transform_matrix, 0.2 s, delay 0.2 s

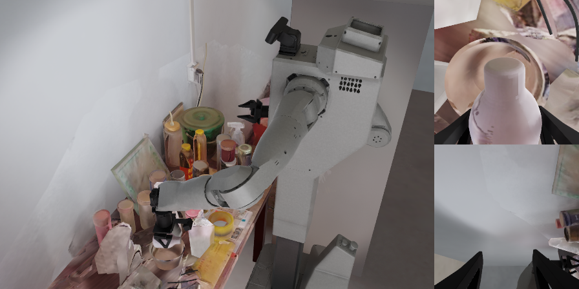R 317 -106 371, 82 56 13, 0 23 -97, 48. L 387 518 126, -4 0 -100, -26 97 1, 60. Camera -231 1540 1373, 31 -77 -56, -93 -37 0
right matrix: 0.575 0.002 0.818 0.317 -0.797 0.226 0.560 -0.106 -0.184 -0.974 0.132 0.371; gripper: 0.048
left matrix: -0.965 -0.258 -0.043 0.387 -0.258 0.966 -0.003 0.518 0.042 0.008 -0.999 0.126; gripper: 0.060

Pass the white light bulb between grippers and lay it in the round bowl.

right matrix: 0.575 0.002 0.818 0.317 -0.797 0.227 0.560 -0.106 -0.184 -0.974 0.132 0.371
left matrix: -0.966 -0.253 -0.051 0.391 -0.253 0.968 -0.005 0.512 0.050 0.008 -0.999 0.066; gripper: 0.054
